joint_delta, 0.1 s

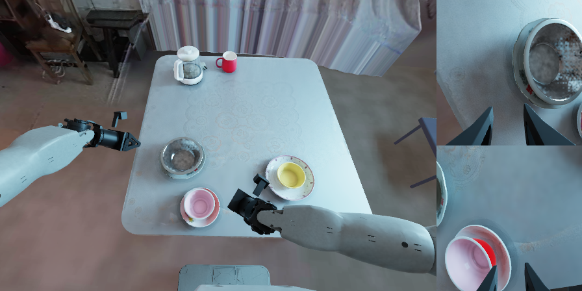R joints -32 -44 85 117 -113 22 -59, 368 -17 136, 45 21 -87, -39 -83 -40, 25. L joints 39 63 -68 -78 75 35 25, 580 372 143, 29 -53 -80, -39 -83 41, 29. Torso joints -142. Base. Head 0 60. Camera 163 62 866, 50 -1 -87, 1 -100 2

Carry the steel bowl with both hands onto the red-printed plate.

R495498502500499502502501 L500501500499500500501502 B500500500
